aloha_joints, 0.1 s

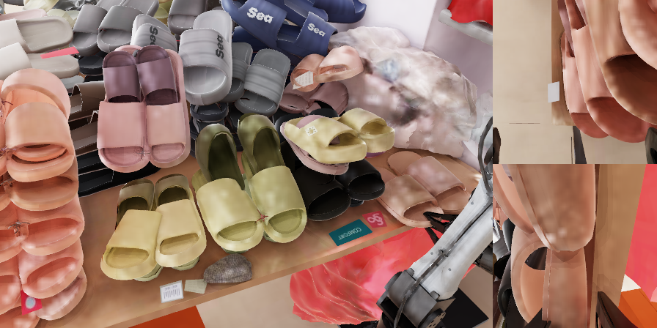R joints -82 120 43 -11 -78 3, 202 -553 15, 97 14 -22, -22 -2 -98, 25. L joints 13 78 98 -84 7 10, 277 357 302, 45 -1 -89, 2 -100 3, 98. Camera -255 59 729, 71 -27 -65, -35 -94 0
[0.235, 1.362, 1.712, -1.470, 0.116, 0.178, 1.00, -1.428, 2.091, 0.753, -0.200, -1.354, 0.048, 0.26]

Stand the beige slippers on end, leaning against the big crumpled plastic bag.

[0.235, 1.362, 1.712, -1.470, 0.116, 0.178, 1.00, -1.436, 2.087, 0.748, -0.195, -1.362, 0.051, 0.00]
